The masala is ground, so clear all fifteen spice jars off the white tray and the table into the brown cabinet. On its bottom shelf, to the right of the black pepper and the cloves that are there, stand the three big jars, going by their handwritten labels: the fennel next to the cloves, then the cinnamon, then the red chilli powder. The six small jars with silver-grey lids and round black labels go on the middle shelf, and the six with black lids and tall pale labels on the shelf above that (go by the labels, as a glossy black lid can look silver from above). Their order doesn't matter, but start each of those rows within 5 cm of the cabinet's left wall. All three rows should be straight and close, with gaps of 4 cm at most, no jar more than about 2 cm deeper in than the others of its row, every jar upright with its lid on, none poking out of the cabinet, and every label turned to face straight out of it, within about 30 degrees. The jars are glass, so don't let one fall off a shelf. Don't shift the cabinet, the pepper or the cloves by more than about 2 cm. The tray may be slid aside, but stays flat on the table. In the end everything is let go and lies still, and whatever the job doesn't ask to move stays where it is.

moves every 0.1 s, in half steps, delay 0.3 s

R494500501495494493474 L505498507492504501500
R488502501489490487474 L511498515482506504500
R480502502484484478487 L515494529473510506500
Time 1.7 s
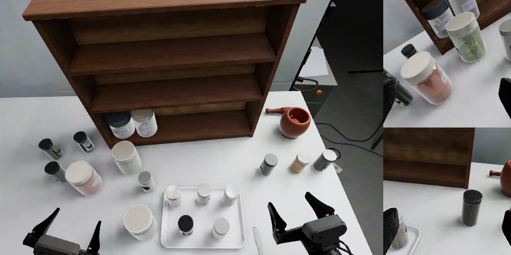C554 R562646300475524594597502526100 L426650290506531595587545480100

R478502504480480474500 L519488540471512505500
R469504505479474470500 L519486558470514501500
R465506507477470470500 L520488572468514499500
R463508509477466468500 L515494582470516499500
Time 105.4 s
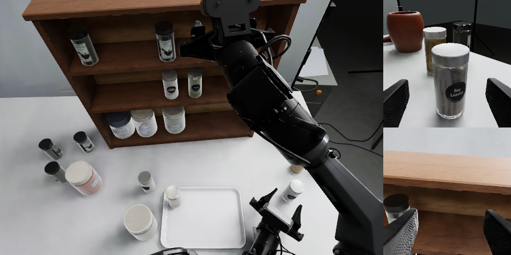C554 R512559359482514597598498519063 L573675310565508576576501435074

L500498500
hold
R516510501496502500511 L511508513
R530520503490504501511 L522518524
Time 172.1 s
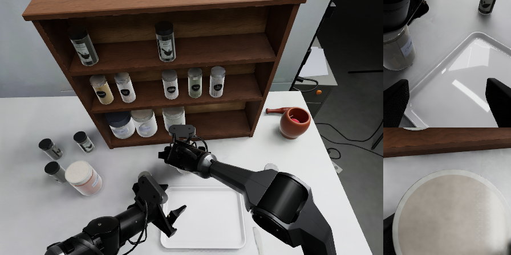C554 R493673348500587549600501499079 L487657305561559552566498424074

L578532463493532491500
L583526471495530490500
L586522480497528488500
L588520484499526488500
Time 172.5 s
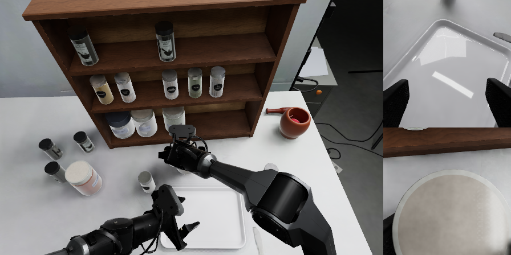C554 R493673348500587549600500499079 L499666297571563533548492413074

L587516494501522486500
L586514502501520484500
L585512512504516482500
L583512517504514482500
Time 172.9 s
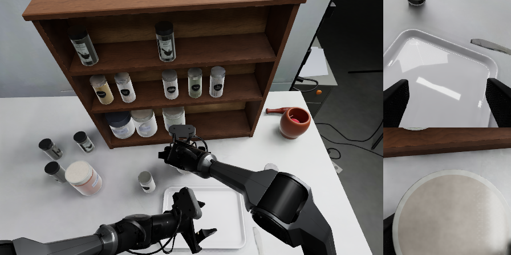C554 R493673348500587549600500499079 L513671295578559521534488407074

L580508525506512480500
L578506531508510481500
L575504541510506479500
L570502548510504479500
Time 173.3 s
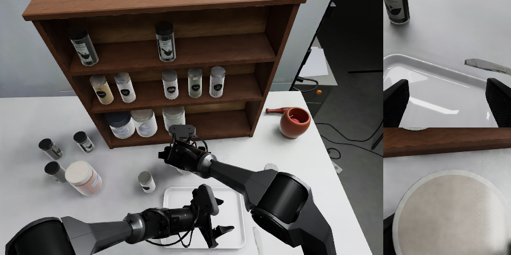C554 R493673348500587549600500499079 L526674298584552515526486404074

L563500556512502479500
L557496559514500479500
L550494567514498479500
L544490570514496477500
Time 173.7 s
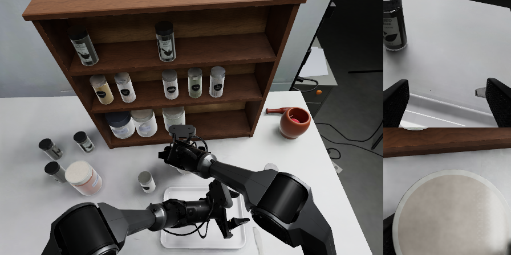C554 R493673348500587549600500499079 L539676305589543514521488403074

L528490549512496483500
L522490544511496485500
L518488542511496487500
L518488544509498487500
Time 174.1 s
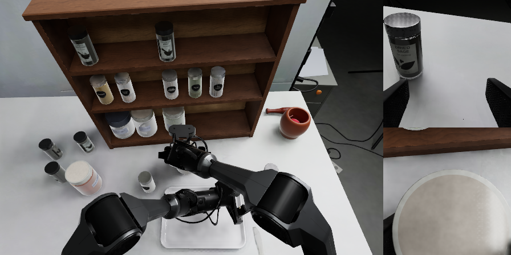C554 R493673348500587549600500499079 L547677315593532517521493402074

L513490533507498491500
L509490529507498491500
L508490523507498493500
L508490521507498493500
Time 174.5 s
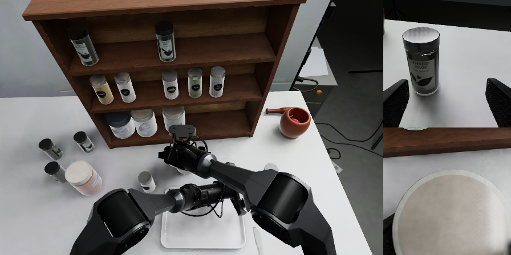C554 R493673348500587549600500499079 L551676322594526521522497403074

L506490519505498492500
L504492520505498492500
L504492518505498494500
L505494514505498494500
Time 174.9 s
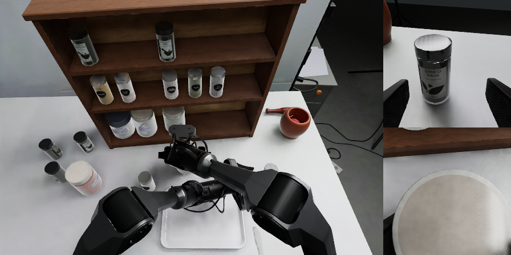C554 R493673348500587549600500499079 L552675326595522522523499403074

L507494513
L505494509
L501494506
L500494504
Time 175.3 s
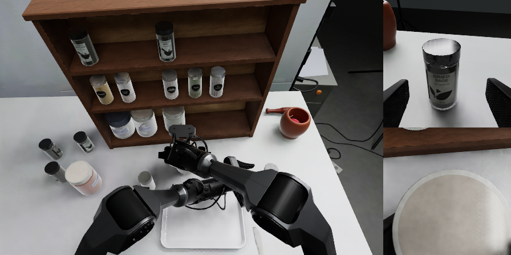C554 R493673348500587549600500499079 L553675328595520523524500403074

L500496502
L500496502
L498496502
hold
R500500500500500500522 L513506507
R500500500500500500522 L529516511
R500500500500500500518 L539522512
